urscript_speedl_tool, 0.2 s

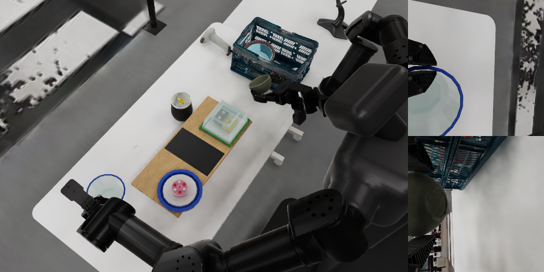R 221 1223 957, -62 46 64, -72 0 -70, 91. L -371 1206 444, -39 81 43, 62 -12 78, 8. Camera 1332, 0 86 51, 100 0 0

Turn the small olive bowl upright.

speedl(in_tool([0.171, 0.015, 0.081, -0.05, 0.03, 0.06]), a=5) # right
rq_move(130) # right
speedl(in_tool([0.000, 0.000, 0.000, 0.00, 0.00, 0.00]), a=5) # left
rq_move(255) # left
